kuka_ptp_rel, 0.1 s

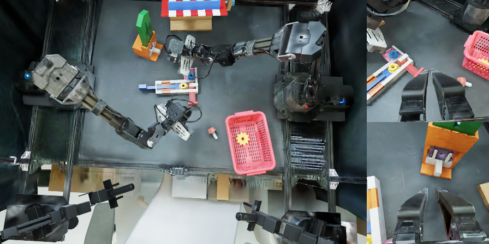R joints -14 23 23 10 -9 -20, 139 61 50, 22 76 -61, 98 -15 16, 11. L joints -32 27 5 -109 -68 59, -95 -33 124, 64 -61 -46, -66 -75 8, 0. Camera -311 -21 1048, 18 1 -98, 6 -100 0

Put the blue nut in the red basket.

R: PTP_REL {A1 0.25, A2 -0.47, A3 -1.91, A4 -1.28, A5 6.35, A6 -3.67}
R: GRIP(22.5)
L: PTP_REL {A1 -0.40, A2 -1.24, A3 0.42, A4 0.07, A5 0.07, A6 0.02}
L: GRIP(0.1)
